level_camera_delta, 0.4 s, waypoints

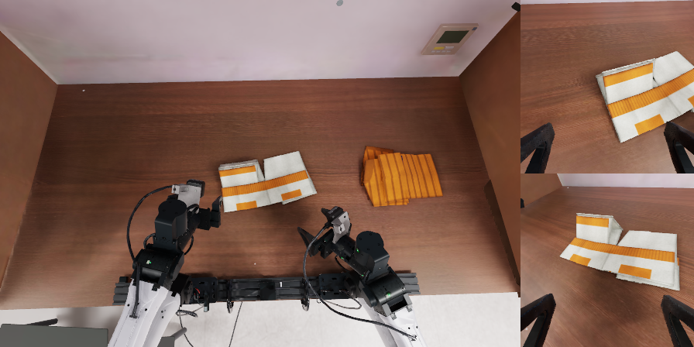R 152 766 150, -62 40 67, 78 19 60, 93. L -152 738 212, 22 59 78, 97 -10 -20, 93. Camera 901, 1 93 36, 100 -1 0

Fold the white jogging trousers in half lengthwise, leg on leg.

R497502526497487476439 L508507509491517514439
